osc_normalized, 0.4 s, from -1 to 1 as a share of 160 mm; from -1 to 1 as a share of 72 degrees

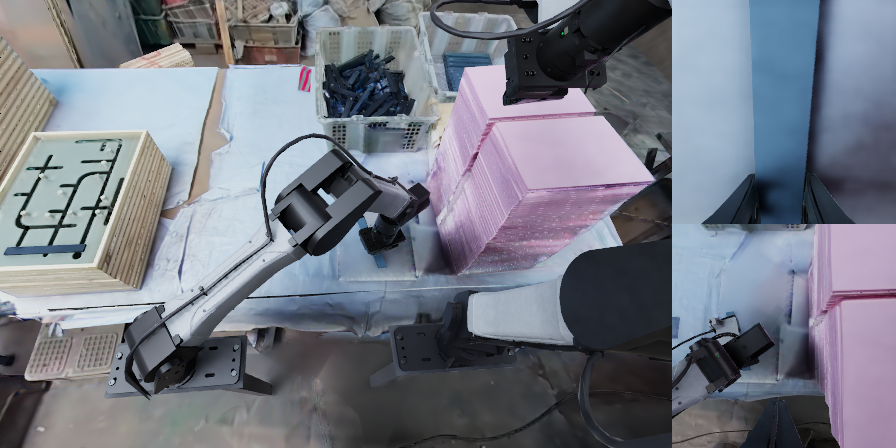R 275 -276 499, 44 0 -90, 0 -100 0, 0. L 281 -162 14, 4 4 -100, 31 -95 -2, 25. Camera -74 0 768, 50 -7 -86, -7 -100 4

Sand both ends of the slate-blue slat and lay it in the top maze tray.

[0.000, 0.000, 0.000, 0.000, 0.000, 0.000, 1.00, 0.001, -0.001, 0.001, 0.000, 0.000, 0.000, 1.00]
